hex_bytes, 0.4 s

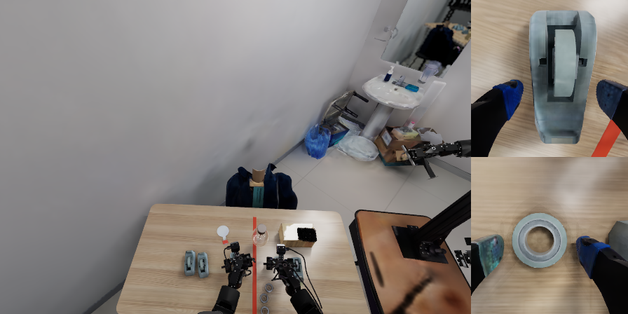R 219 1262 425, 4 86 50, 100 0 -7, 64. L 1 1239 405, -8 95 29, 97 1 25, 67. Camera 1278, 0 73 69, 100 1 0

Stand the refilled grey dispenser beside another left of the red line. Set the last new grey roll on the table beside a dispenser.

8017FB800800800800BEF7DC82A8337F78087DFB92
